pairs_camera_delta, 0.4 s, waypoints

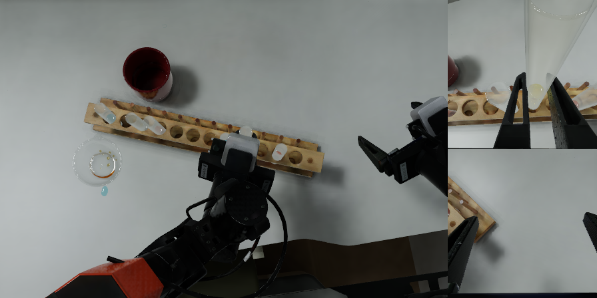R 255 -37 784, -42 -54 73, 85 -52 10, 94. L 33 -15 780, 23 -80 56, 97 25 -4, 17. Camera 935, 0 -17 -99

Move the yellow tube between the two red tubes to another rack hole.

R: position x=+0 y=+0 z=+0 rotation rx=+0.1 ry=+0.0 rz=-0.1 grip=+1 | L: position x=+0 y=-4 z=-19 rotation rx=+0.7 ry=+0.9 rz=+0.3 grip=-15
